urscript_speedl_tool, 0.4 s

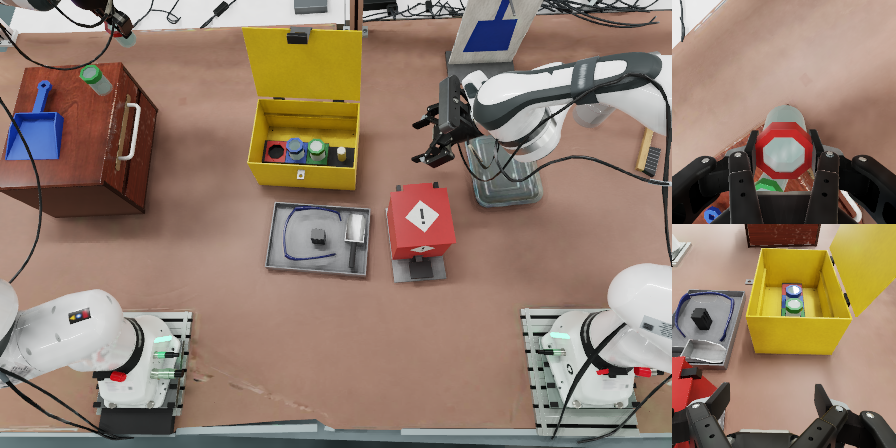R 148 867 496, -70 71 7, 9 0 100, 88. L -529 698 717, -11 97 23, 80 22 -55, 46. Camera 1038, -4 95 32, 100 5 0

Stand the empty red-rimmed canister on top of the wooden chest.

speedl(in_tool([0.000, 0.000, 0.000, 0.00, 0.00, 0.00]), a=5) # right
rq_move(1) # right
speedl(in_tool([-0.109, -0.095, 0.012, -0.15, -0.16, -0.43]), a=5) # left
rq_move(238) # left
